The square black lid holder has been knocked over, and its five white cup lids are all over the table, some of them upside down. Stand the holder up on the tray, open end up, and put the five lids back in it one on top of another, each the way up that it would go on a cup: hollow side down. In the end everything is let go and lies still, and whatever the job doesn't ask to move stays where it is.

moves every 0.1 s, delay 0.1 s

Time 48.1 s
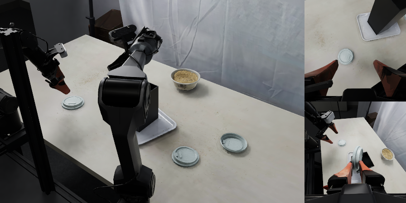C535 R480640501469571563581486557020 L418677532544588518541498409099

R503506506498490488500 L484518520499488509500
R504506505498491489500 L491524517500491506500
R504506505498491488500 L497533516500493505500
R504506506498491487500 L500537517500494504500
R506507508498489484500 L501525513501495502500
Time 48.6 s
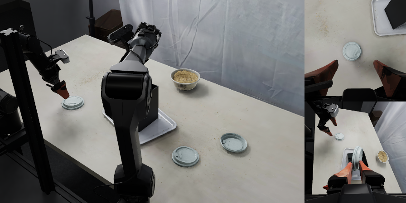C535 R484642505476578558568471567020 L413690538530594518552500415099

R508507510497487482500 L501511508502498500500
R509508511497486480500 L502502504
R510509511496486480500 L501501502
R507511509495490485500 L501501502
R505512506494494491500 L501501502
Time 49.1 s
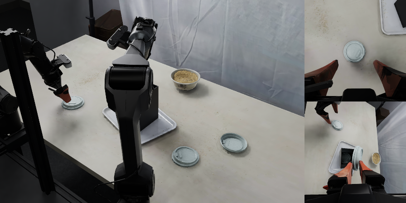C535 R488645510487583553549459577020 L413692539530593520553500415099

R502512504494497496500 L501501502
R501511502494498498500
R500510502495498498500
R500509502495498498500
R500509502495498498500
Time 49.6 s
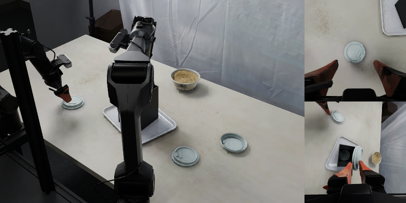C535 R489649512489587548545461580020 L413692540530593520554501416099

R500508501496498499500
R499505500497498499500
R498503499
R498501498
R498501498
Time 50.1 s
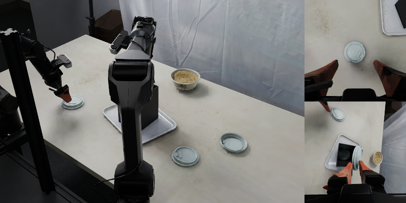C535 R490651513490588546544463582020 L413692540530593520554501416099

R498501498
R498501498
R498501499
hold
hold
hold
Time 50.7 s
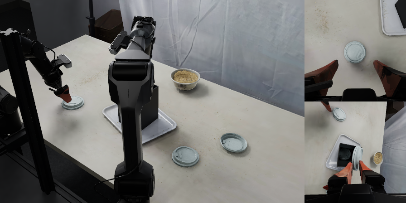C535 R489651513490589545543464583020 L413692540530593520554501416099

hold
R498512500495505502500 L504509503
R495524501491509503500 L507518505
R497536503486510505500 L509523507
R500542505483509505500 L509523508
R501529504488506504500 L507515506
